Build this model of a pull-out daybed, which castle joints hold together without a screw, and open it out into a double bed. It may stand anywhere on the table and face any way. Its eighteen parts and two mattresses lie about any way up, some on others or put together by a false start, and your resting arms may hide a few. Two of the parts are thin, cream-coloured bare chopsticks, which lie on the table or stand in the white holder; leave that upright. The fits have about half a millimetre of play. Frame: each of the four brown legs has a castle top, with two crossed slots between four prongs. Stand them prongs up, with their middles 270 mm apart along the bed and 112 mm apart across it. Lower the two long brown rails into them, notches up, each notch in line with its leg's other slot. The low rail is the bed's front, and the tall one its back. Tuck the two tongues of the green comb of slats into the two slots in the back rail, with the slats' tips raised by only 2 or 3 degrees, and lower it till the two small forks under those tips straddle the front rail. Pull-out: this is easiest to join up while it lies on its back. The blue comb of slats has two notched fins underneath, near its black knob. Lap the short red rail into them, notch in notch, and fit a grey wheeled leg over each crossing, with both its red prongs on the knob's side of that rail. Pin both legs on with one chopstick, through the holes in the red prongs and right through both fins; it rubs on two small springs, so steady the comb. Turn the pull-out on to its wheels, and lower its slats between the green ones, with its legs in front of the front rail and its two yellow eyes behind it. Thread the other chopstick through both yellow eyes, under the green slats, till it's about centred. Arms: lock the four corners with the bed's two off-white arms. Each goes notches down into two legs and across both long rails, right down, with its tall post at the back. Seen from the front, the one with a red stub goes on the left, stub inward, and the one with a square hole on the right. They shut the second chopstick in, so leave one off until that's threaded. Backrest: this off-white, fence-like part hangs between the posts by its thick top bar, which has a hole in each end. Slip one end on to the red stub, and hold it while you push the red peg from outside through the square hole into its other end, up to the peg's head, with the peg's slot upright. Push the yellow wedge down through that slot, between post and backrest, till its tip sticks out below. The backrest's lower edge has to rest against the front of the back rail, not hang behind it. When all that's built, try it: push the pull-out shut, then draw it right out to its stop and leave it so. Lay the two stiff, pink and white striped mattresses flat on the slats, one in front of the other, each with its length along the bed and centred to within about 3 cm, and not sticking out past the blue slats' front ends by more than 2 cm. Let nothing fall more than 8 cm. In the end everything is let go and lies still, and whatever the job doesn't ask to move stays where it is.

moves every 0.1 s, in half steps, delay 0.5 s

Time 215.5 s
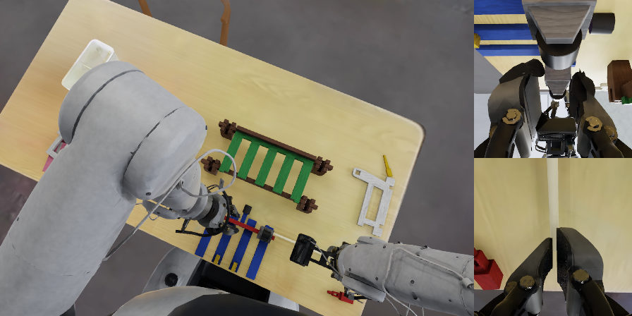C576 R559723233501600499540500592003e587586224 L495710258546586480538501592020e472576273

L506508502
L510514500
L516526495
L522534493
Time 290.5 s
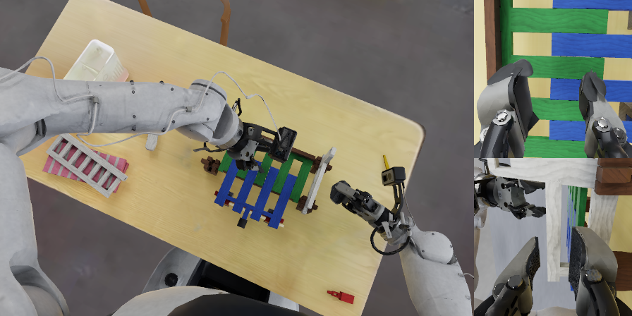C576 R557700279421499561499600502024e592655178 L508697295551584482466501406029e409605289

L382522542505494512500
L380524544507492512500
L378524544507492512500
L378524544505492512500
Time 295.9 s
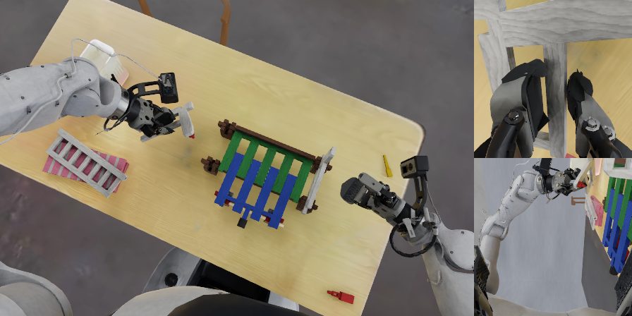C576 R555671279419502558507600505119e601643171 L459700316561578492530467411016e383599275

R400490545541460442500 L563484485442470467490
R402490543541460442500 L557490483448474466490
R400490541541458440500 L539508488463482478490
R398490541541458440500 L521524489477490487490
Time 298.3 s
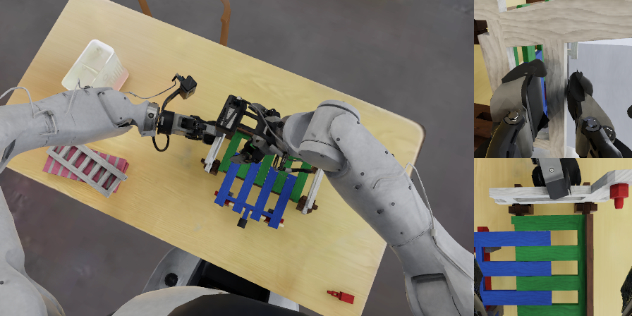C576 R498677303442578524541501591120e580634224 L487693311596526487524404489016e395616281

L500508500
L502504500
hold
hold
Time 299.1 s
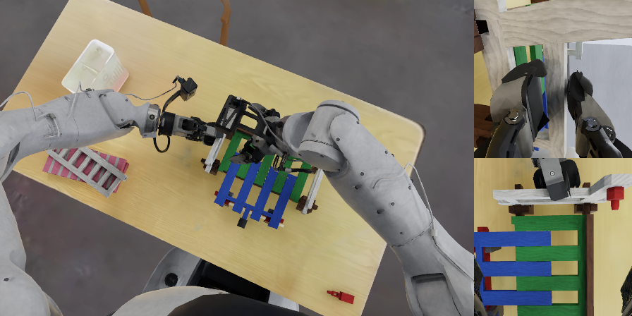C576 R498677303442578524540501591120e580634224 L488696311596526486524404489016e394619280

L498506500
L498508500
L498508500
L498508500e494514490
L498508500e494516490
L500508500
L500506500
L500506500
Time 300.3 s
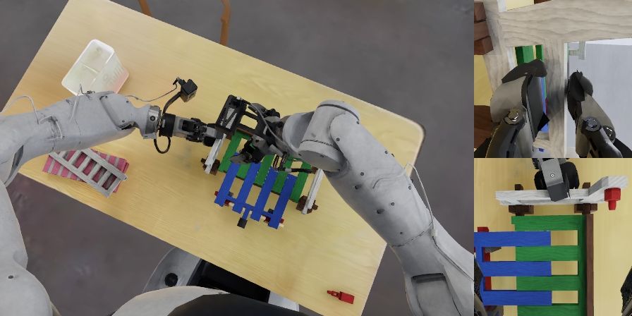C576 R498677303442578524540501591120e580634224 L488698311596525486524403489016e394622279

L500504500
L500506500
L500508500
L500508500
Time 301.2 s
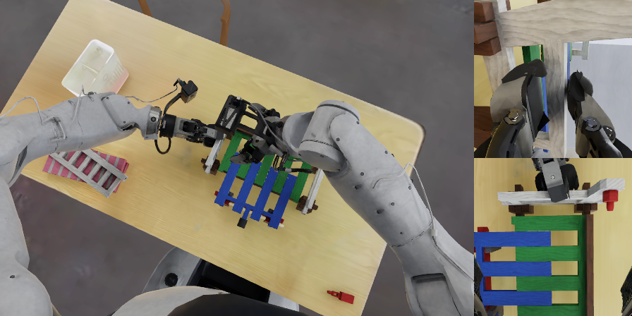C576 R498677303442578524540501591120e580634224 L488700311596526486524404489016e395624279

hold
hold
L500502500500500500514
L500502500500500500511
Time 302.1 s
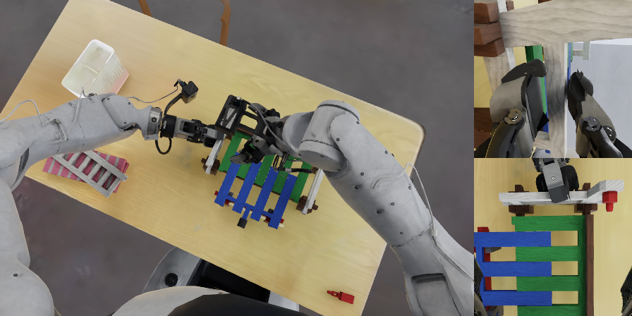C576 R498677303442578524540501591120e580634224 L487701311596525487524404489025e395625278

L486494501
L468490506
L454484506
L456486508
L466488508
L486492505e487502489
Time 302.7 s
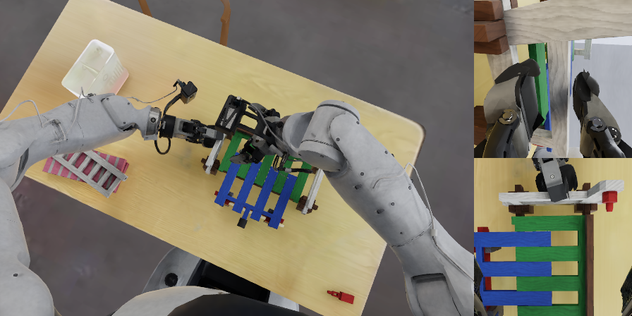C576 R498677303442578524540501591120e580634224 L486701311596526486524404489026e394625277

L494496504e492506490
hold
hold
hold
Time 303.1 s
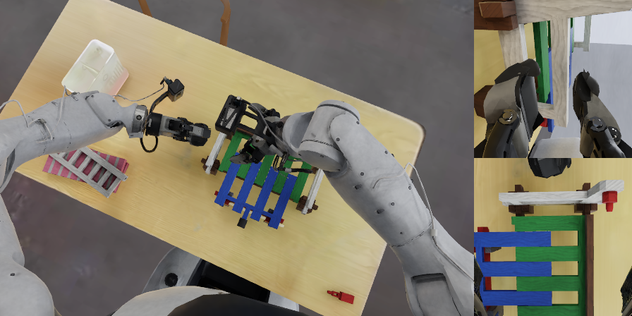C576 R498677303442578524540501591120e580634224 L478699312596525486524404490026e391623276

hold
R511506485504498492460
R523512471509496486460
R547526442515494473460
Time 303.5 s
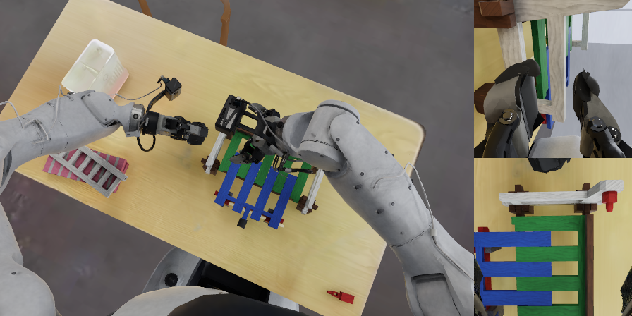C576 R498677303442578524540501591120e581634224 L478698312596525486524403489026e390624275

R566536419516494461460
R573542398514490459460
R573542394512488461468
R579544394506492464484
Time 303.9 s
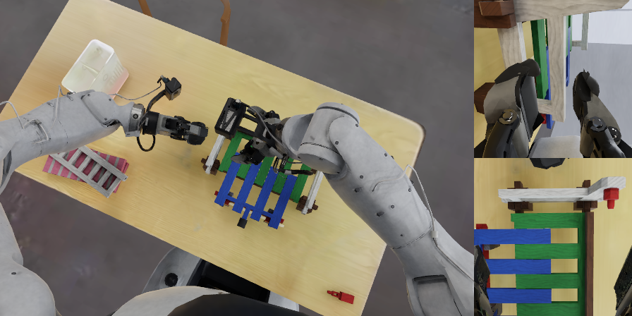C576 R500678301446580526539496592089e584634221 L478698312596525486524403489026e390624275

R577544392502492468494
R579544392499494476500
R579544392495496480500
R579544392491500486500
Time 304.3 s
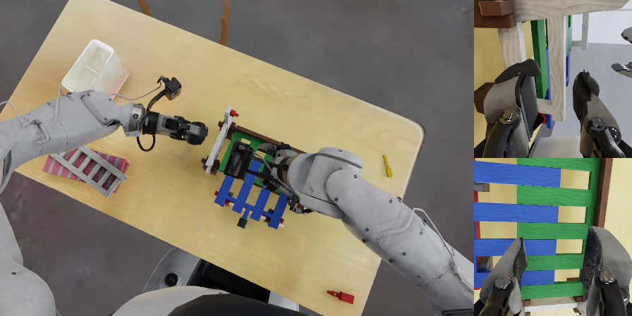C576 R515685284468588534530475592037e594633211 L478698312596525486524403489026e389624275

R577544392488500493500
R579544392486502501500
R581544392484504507500
R583544390485506515500
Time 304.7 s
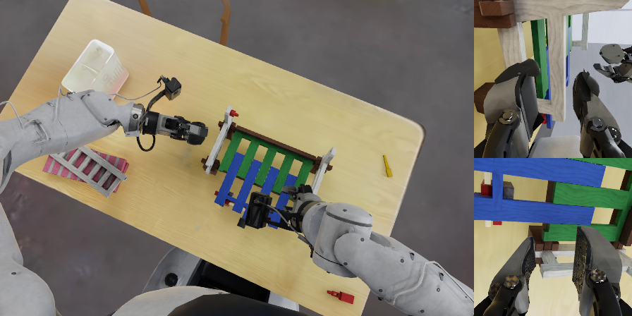C576 R531694264484593534521470593032e603631194 L477698312596525486524403489026e389624275

R583544392485508521500
R585544390485508527500
R585546392488508533500
R585544396488508537500
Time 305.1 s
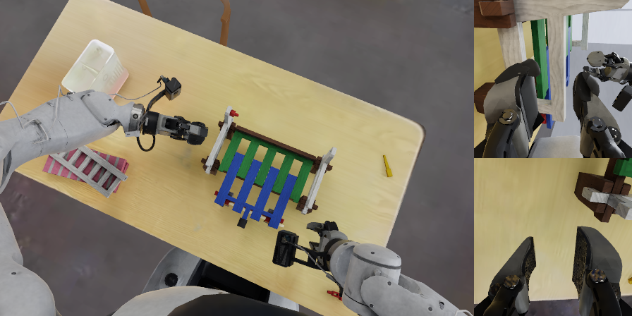C576 R546702243484595526520478595032e609624172 L477698312596525486524403489026e389624275

R583544398490508539500
R565534425493506530500
R545526444493504520500
R521510475496502510500
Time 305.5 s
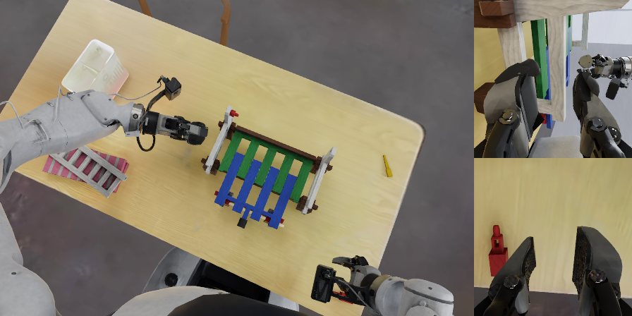C576 R560710223464591519525490596032e609613150 L477698312596525486524403489026e389624275

R510506490
hold
hold
Le498498500
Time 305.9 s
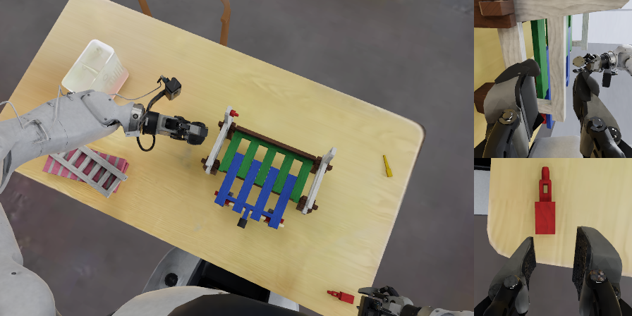C576 R572716208445582517529500596032e607607143 L477698312596525486524403489026e389624275

L498502496502502504500e498496502
L496506492504506506500e498492502
L496508490508510508500e500490504
L493510488511512512500e500486506
L491512488515514513500e500482508
L485514487517516513500e500478508
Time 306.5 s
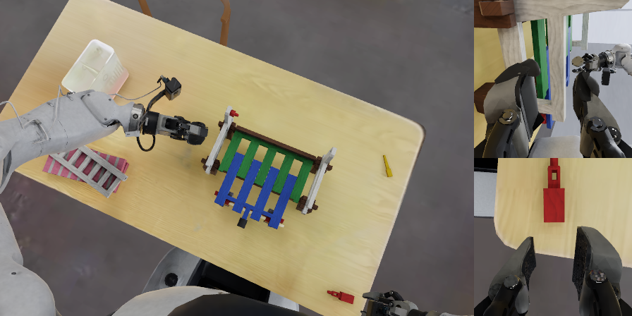C576 R573717207444581516530502595032e607608143 L477699312595526486525404489026e389623275

L481516485519518515500e500476508
L473518485519520519500e498474508
L469518489521522519500e498472506
L464518492525524521500e498470506
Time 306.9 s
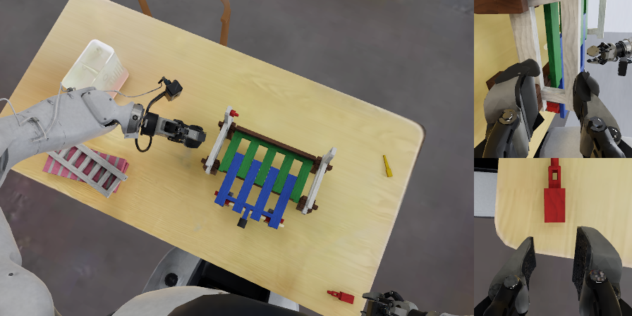C576 R573717207444581516530502595032e607608143 L475701309591536480532407479026e389621276

L456518494527526521500e496468506
L450516496527528521500e496466504
L446516499527528521500e496466504
L442512503527530521500e494464502
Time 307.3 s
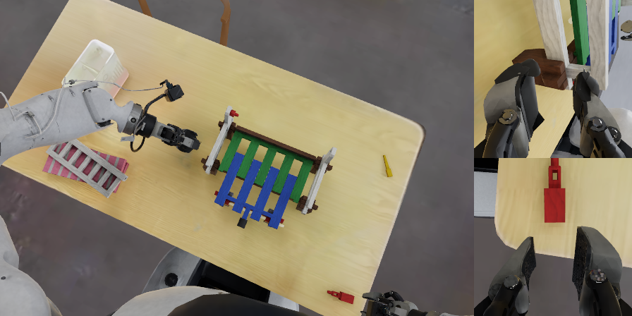C576 R573717207444581516530502595032e607608143 L469706306582550474539416461026e389616277

L436510505529532521500e494464500
L434506509529532519500e492464498
L432504509527532519500e492464496
L430500511527532517500e490464494
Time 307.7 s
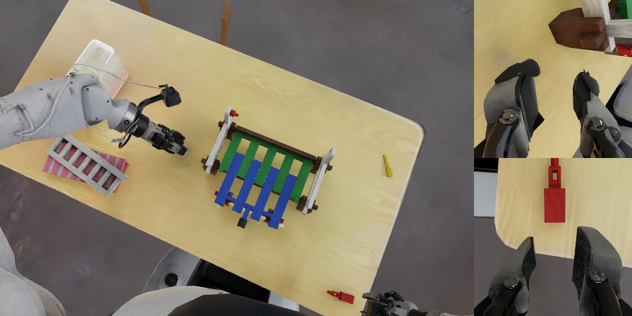C576 R573717207444581516530502595032e607608143 L458711305567568470541433438026e388609278

L430498511527534517500e490464492
L430496511525534517500e490466490
L434492511523534515500e487468489
L434490511521534513500e487470487
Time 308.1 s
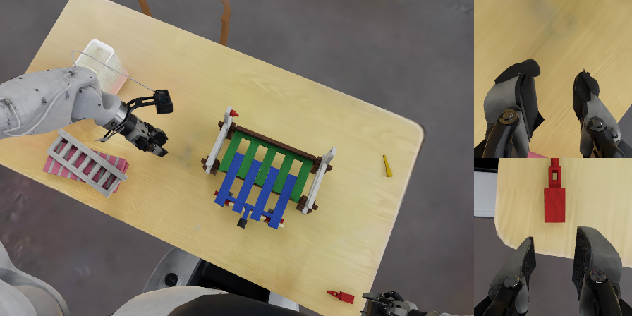C576 R573717207444581516530502595032e607608143 L444714306548583472532454417026e386602278

L436488507519534513500e487470487
L440488505517534513500e487472485
L446486503515534511500e487474485
L448486500512532509500e487476483
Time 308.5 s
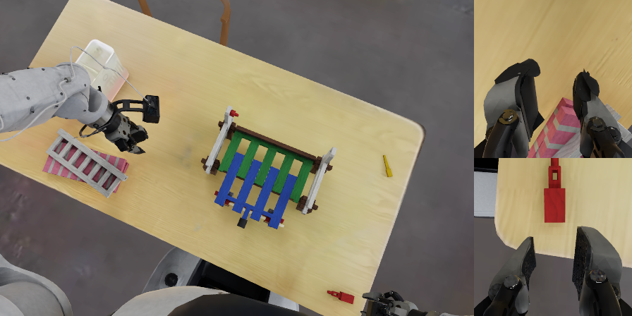C576 R573717207444581516530502595032e607608143 L428714309530593479514473405026e384596276

L452488498512530509500e485478483
L456488496510530510500e485482483
L462488494508530508500e487484483
L466490494506526508500e489486484
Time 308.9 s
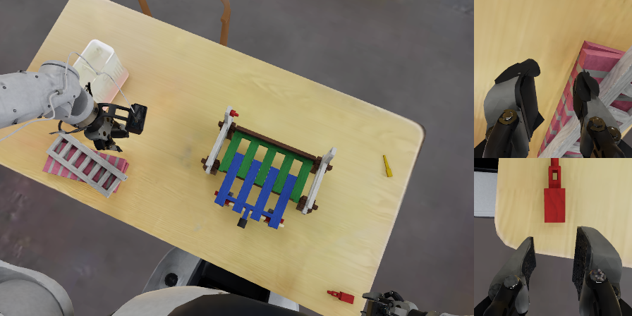C576 R573717207444581516530502595032e607608143 L413712310515598485488487402026e381590273

L470492493504524506500e489488486
L474492493504524506500e489490486
L476492491502522506500e489492486
L482494491502518504500e491492488
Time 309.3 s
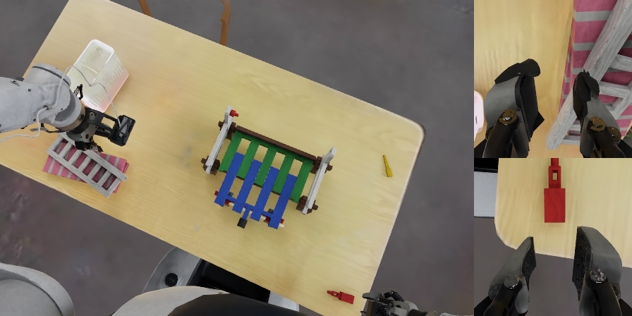C576 R573717207444581516530502595032e607608143 L403710310504599491467493406026e379587269

L486494493502516502500e494494490
L488496493500514502500e494494490
L492496492500510502500e496496492
L496498494500508502500e496498494
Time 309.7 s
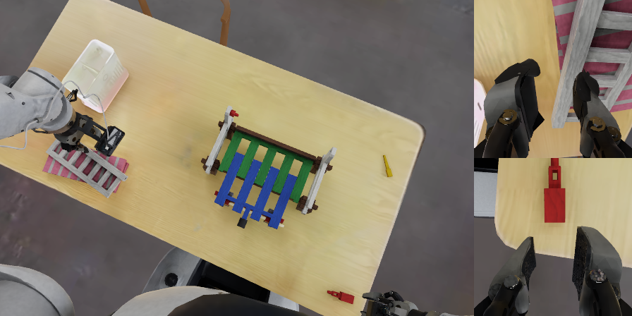C576 R573717207444581516530502595032e607608143 L398709309498600493454493412026e377585267

L500498496e498498496
Le500498498
hold
hold
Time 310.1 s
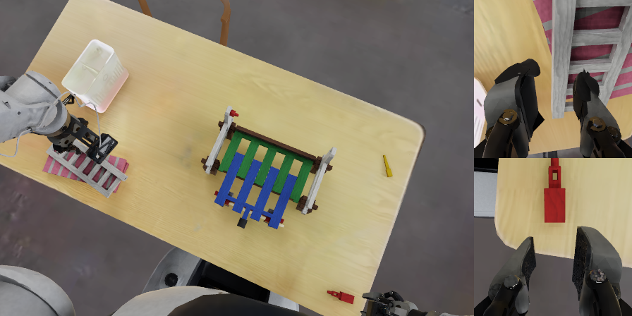C576 R573717207444581516530502595032e607608143 L394708308495600494445493417026e376584265

hold
hold
hold
L500500500500500500505
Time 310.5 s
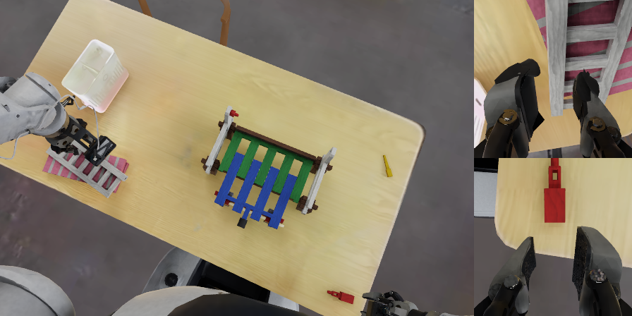C576 R573717207444581516530502595032e607608143 L394708307495600495444492418026e375584265

L500500500500500500505
hold
hold
hold
hold
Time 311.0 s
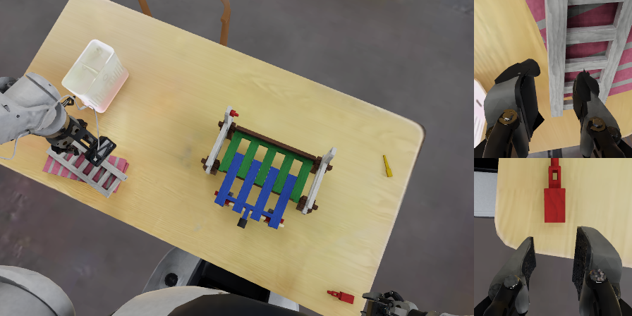C576 R573717207444581516530502595032e607608143 L394708307495600494444492418027e375584265

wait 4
L500508498
L500516498
L498530498
L496540498e525508531
L494540496e528506533
L492534494
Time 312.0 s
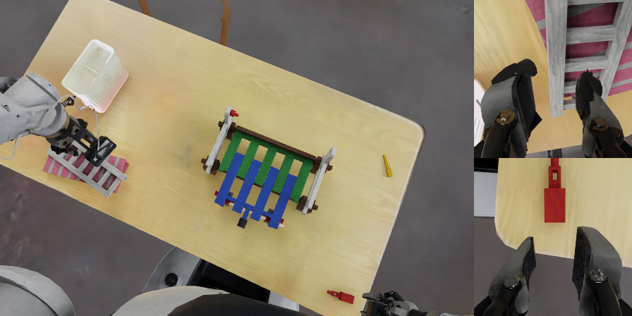C576 R573717207444581516530502595032e607608143 L394708307495600494443493418030e376584266

L494524496
L496514498
L496506502
hold
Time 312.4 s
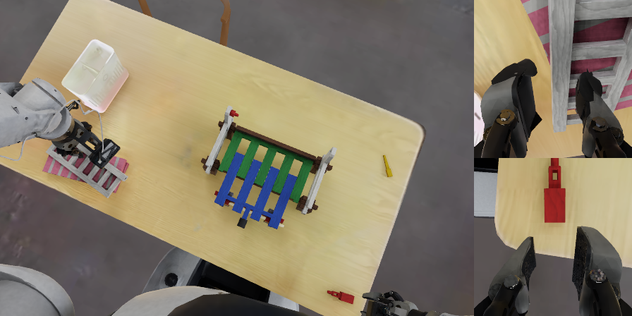C576 R573717207444581516530502595032e607608143 L395715307496600495443493418030e378586269

L498500502502500500469
L500500502502500500469
L498500500500500500481
L500500500500500500484
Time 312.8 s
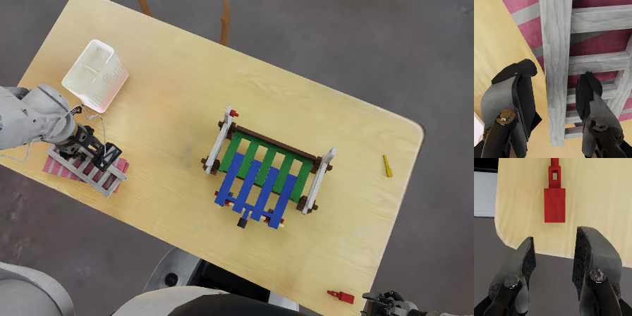C576 R573717207444581516530502595032e607608143 L394718306495600494443492418030e380587271

L500500500500500500484
L498500500500500500484
L498496500
L498492500
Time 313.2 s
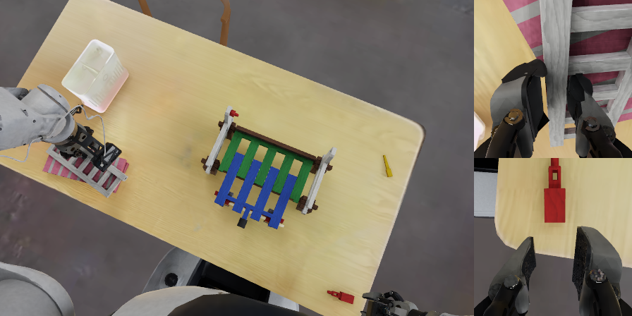C576 R573717207444581516530502595032e607608143 L394718306495600495443493418016e380587271

L500480500
L500470500
L502460502
L502456504e502462490
L504464504e510462498
L500472504
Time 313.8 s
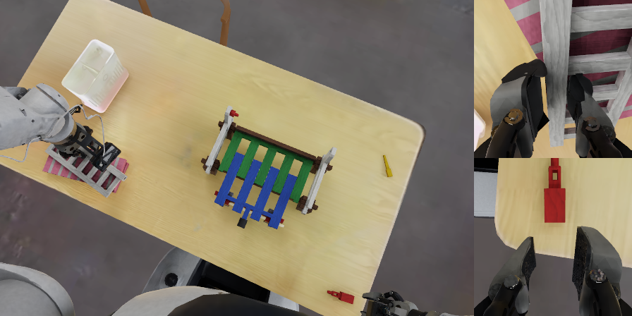C576 R573717207444581516530502595032e607608143 L394716306495600494443492418016e380586270

L500486500
L500494502
hold
hold
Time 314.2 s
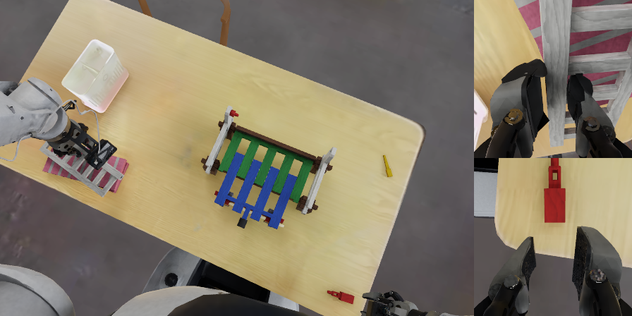C576 R573717207444581516530502595032e607608143 L394709306495600495443493418016e379582268

hold
R494508500
R490514502
R480524503
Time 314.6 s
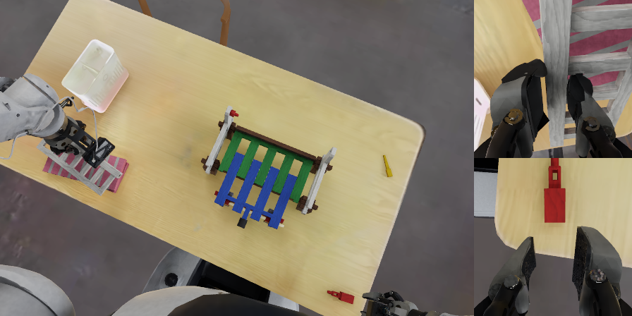C576 R573717207444581516530502595032e607608143 L394707306495600495443493418016e379579267

R476534505
R476532505
R480528503
R488520503
R492512500
R498506500
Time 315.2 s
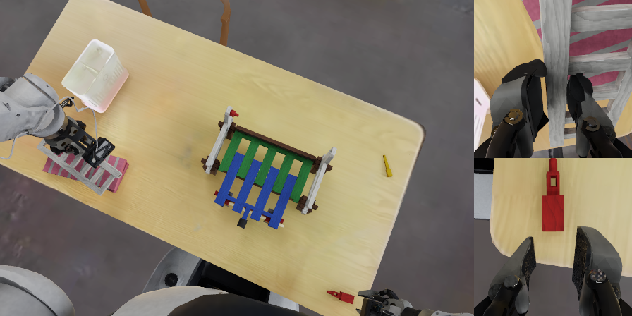C576 R570721208444581516530501595032e607610145 L394707306495600495443493418016e379579267

hold
R500502498500502500469
R500502498500502500469
R500502498500500500481
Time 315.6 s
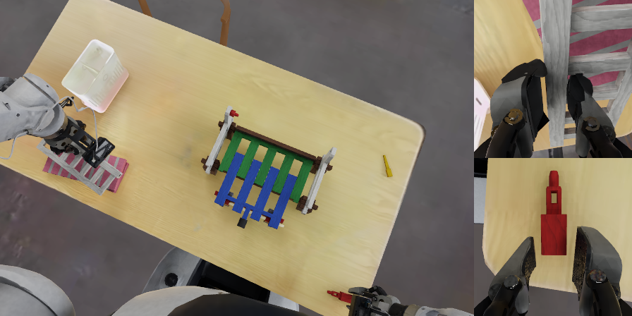C576 R567725209444581516530501596032e608613148 L394707306495600495443493418016e379579267

R500502498500500500481
R500502498500500500481
R500496498
R500492498
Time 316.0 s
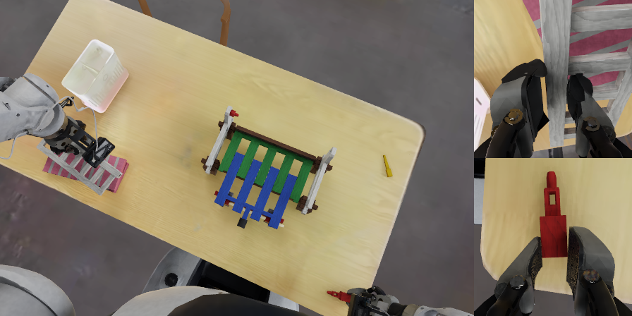C576 R567725209444581517530501595020e608613148 L394707307495600495443493418016e379579267

R502480498
R502470500
R502460504
R502454504
R504462504
R504472504
R502486502
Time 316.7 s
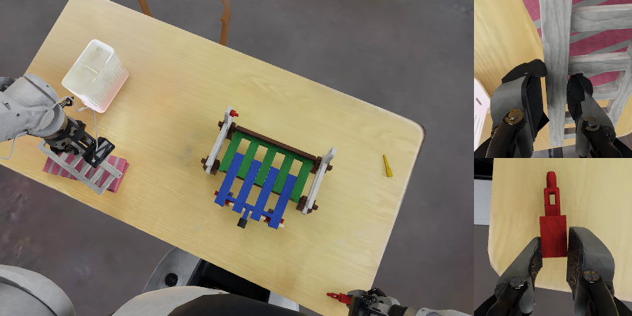C576 R567722208444581516530502595020e608611146 L394707307495600495443493418016e379579267

R502494504
hold
hold
hold
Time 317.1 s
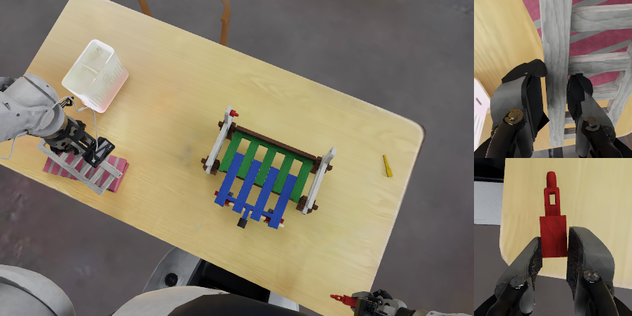C576 R567715208444581516530502595020e607608143 L394707307495600495443493418016e379579267

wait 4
L500480498
L500462498
L502422502
L502394502e535404474
L506376506e547392468
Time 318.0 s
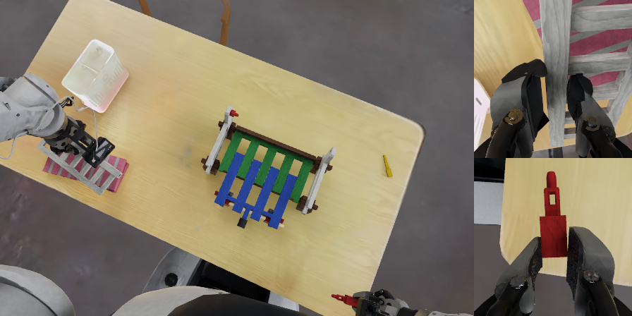C576 R567714209444581517530501595020e607607142 L394707307495600495443493418016e379578267

L506376504
L538406502506498498490
L568432503510496494490
L604468499512496489490e536462490
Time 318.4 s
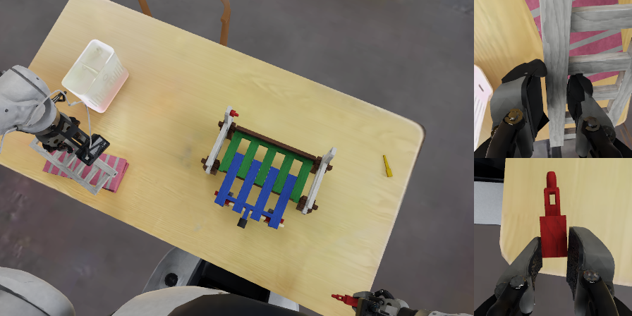C576 R567714209444581517530501595020e607607142 L394693306496600494444493418016e382568263

L624488502516496489490e540472508
L630500496514498491490
L634502494514498489490
L636502498514496489490
